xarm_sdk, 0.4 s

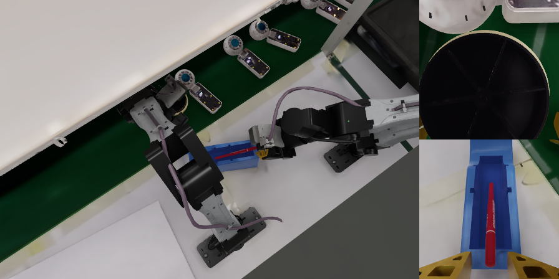R 156 37 117, 29 61 -74, 90 -44 -1, 26. L 423 167 21, 17 -44 -88, -97 -24 -6, 94. Camera 98 243 896, 19 -13 -97, -57 -82 0
right.set_servo_cartesian([156.4, 36.9, 117.1, -179.2, -42.3, 63.1])
right.set_gripper_position(232)
left.set_servo_cartesian([423.0, 167.0, 20.9, -175.9, -27.6, -78.1])
left.set_gripper_position(850)

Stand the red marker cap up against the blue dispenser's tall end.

right.set_servo_cartesian([158.7, 40.3, 109.8, -179.3, -42.5, 63.2])
right.set_gripper_position(197)
left.set_servo_cartesian([430.8, 153.7, 21.5, -175.4, -27.7, -77.9])
